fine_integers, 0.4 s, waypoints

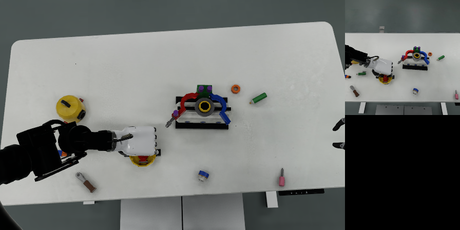R 332 -374 220, 12 80 -59, 98 -18 -5, 32, tips -42 124 188, -44 175 205, -49 122 151, -69 128 142, -89 134 133. L 325 116 52, -18 -4 -98, 5 -100 3, 17, tips 37 102 197, 41 155 210, 44 111 155, 65 115 148, 87 119 142. Camera 158 27 959, 30 0 -95, 0 -100 0
33233,-37391,22021,-18296,-14886,-8876,3168,-4182,12397,18812,-4438,17470,20499,-4925,12179,15149,-6893,12802,14167,-8874,13444,13280,32498,11595,5185,30944,687,-2874,1680,3745,10169,19730,4058,15494,20980,4379,11143,15494,6550,11528,14839,8695,11856,14223

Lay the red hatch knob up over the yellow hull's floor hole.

33234,-37384,22023,-18229,-14985,-8827,3548,-4169,12561,18755,-4472,17295,20499,-4921,12179,15141,-6890,12801,14161,-8871,13443,13274,32520,11599,5147,30936,729,-2854,3250,3743,9800,19784,4067,15916,21041,4379,11143,15494,6548,11528,14836,8695,11856,14223
